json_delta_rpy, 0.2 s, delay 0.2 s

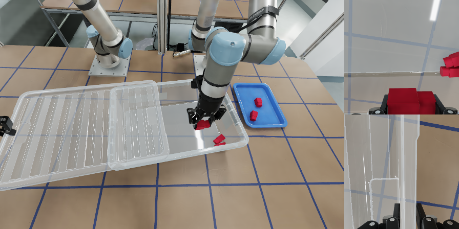R 614 -553 205, 0 0 -100, 18 -98 0, 24. L 585 168 219, 21 2 -98, -15 99 -1, 56. Camera 816 15 707, -49 6 -87, 2 100 6

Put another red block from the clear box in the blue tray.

{"right": {"grip": 0.00}, "left": {"position": {"x": -26.7, "y": 51.0, "z": -0.8}, "rotation": {"roll": 0.3, "pitch": 0.0, "yaw": -3.4}, "grip": 0.18}}
